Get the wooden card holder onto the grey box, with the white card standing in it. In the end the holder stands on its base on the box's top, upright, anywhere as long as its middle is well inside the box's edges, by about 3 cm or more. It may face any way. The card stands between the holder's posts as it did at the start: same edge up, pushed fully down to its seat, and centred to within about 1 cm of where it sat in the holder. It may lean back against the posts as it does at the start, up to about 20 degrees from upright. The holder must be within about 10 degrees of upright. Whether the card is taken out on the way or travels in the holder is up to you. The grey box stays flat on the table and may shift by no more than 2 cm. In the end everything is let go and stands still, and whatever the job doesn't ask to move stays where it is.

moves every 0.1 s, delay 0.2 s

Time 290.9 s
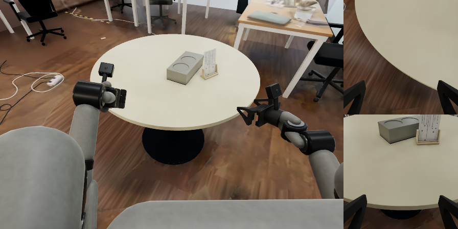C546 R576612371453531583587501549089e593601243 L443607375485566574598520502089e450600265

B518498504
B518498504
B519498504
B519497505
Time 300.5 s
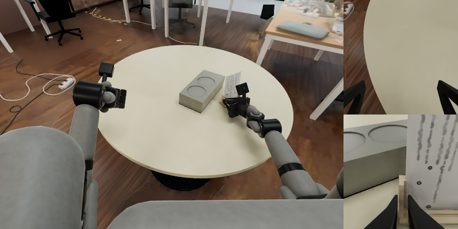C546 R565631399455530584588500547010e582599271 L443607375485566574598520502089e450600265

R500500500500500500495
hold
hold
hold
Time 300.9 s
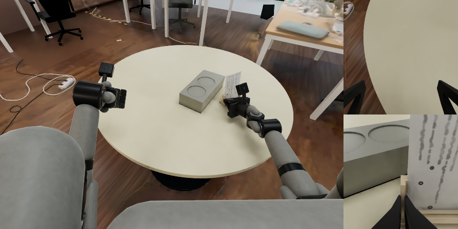C546 R565631399455530584588500547004e582599271 L443607375485566574598520502089e450600265

R500499500500500500508
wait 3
R499488500
R498477501
R496462503
R497455505
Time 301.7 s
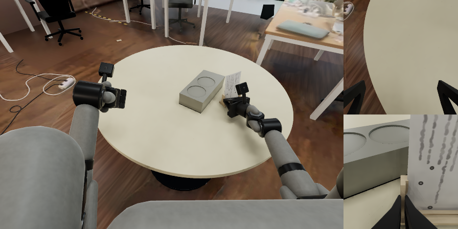C546 R563627399455530584588501547004e582598271 L443607375485566574598520502089e450600265

R490451509
R483451514
R476465518
R470478520
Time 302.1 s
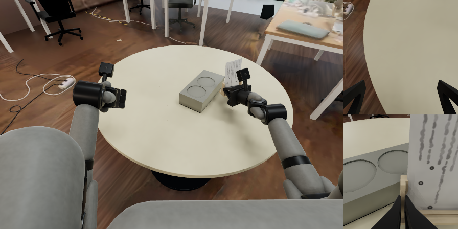C546 R560611402456531584588500547004e583597273 L443607375485566574598520502089e450600265

R471488518
R474495518
R475498519
R473497518
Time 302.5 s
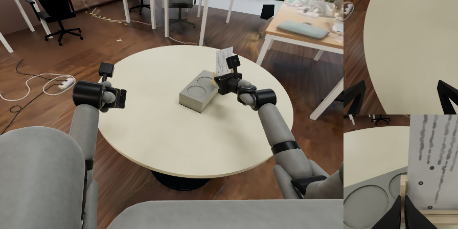C546 R548607409455531584588500547004e578593281 L443607375485566574598520502089e450600265

R483494513
R489498511
R491503509
R490507507
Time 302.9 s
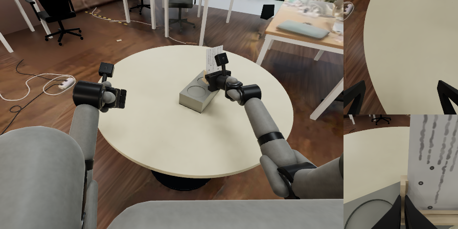C546 R541607414455530584588500547004e573591285 L443607375485566574598520502089e450600265

R489503507
R493500507
R495499506
R494499505
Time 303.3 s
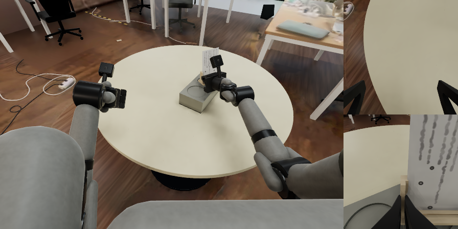C546 R538611416455531584588501547004e570590288 L443607375485566574598520502089e450600265

R494500504
R494500504
R496499504
R498497503
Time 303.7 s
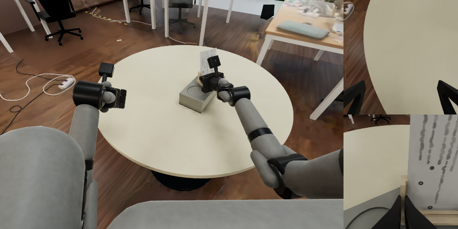C546 R536612417455531584588501547004e568589289 L443607375485566574598520502089e450600265

R499495502
R500496501
R500496501
R500497501
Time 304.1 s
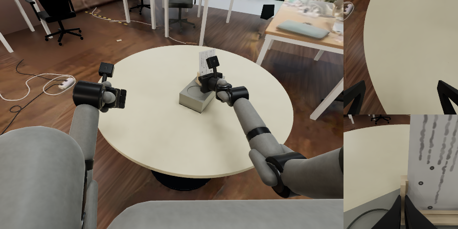C546 R535612417455531584588501547004e568589290 L443607375485566574598520502089e450600265

R500498501
R500498501
hold
hold
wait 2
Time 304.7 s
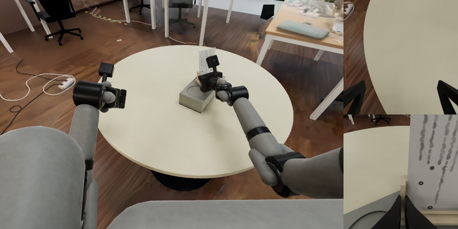C546 R535612418455530584588500547004e567589290 L443607375485566574598520502089e450600265

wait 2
R498501499
R495502499
R495503499
R496505498
R499505499
R500506499
R499507499
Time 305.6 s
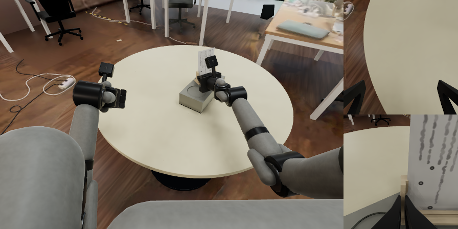C546 R534612418455530584588500547004e567589290 L443607375485566574598520502089e450600265

R499506499
R499506499
R500507499
R500509498
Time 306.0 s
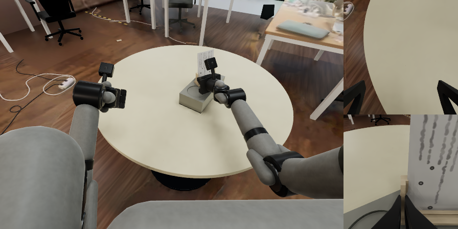C546 R533614418455529584588500547004e566589290 L443607375485566574598520502089e450600265

R500511498
R500500500500500500500
R500500500
hold
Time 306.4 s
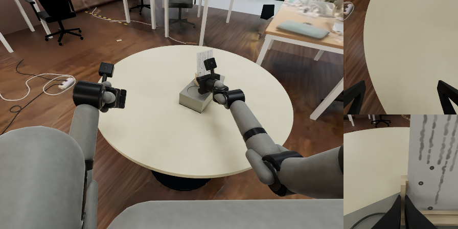C546 R533614418455528585588499547004e566589290 L443607375485566574598520502089e450600265

R500503499
R500502499499500500518
R500502499499500500518
R500501499500500500511
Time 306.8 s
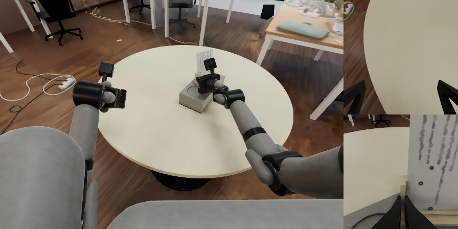C546 R533614418455528585588499547010e566589290 L443607375485566574598520502089e450600265

hold
hold
hold
R505496491
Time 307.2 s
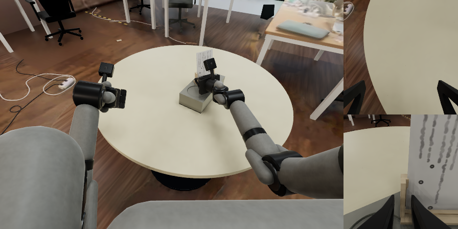C546 R533615418455528585588499547021e566589290 L443607375485566574598520502089e450600265

R510492482
R515488475
R516492474
R510494479
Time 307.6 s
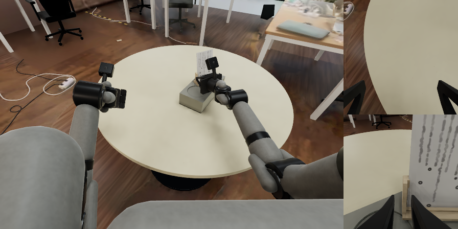C546 R536610413455527585588499547021e569592285 L443607375485566574598520502089e450600265

R511487474
R515478467
R512485477
R508499492
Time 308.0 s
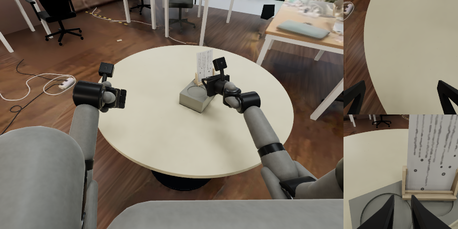C546 R539603402454527585588499548021e575597277 L443607375485566574598520502089e450600265

R502506498
R500502499
hold
hold
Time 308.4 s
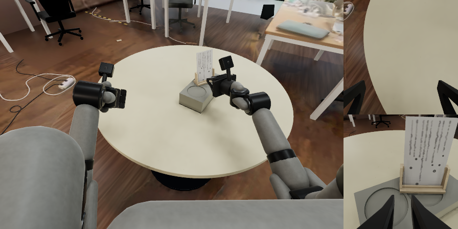C546 R542603401455528585588498547021e578598274 L443607375485566574598520502089e450600265

hold
hold
hold
hold
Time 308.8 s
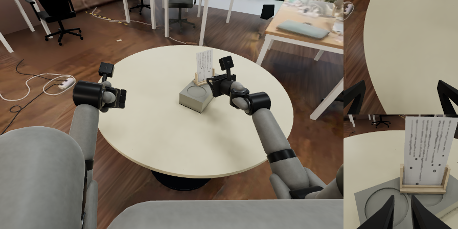C546 R542603401455528585588498547021e578598274 L443607375485566574598520502089e450600265

hold
hold
hold
hold
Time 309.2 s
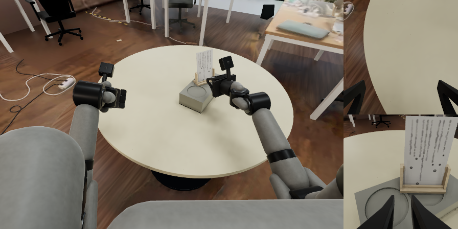C546 R542603400455528585588499547021e578598274 L443607375485566574598520502089e450600265

hold
hold
hold
hold
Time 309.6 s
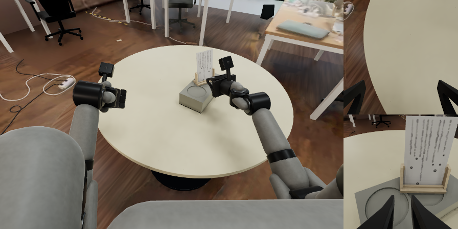C546 R542603400455528585588499547021e578598274 L443607375485566574598520502089e450600265

done
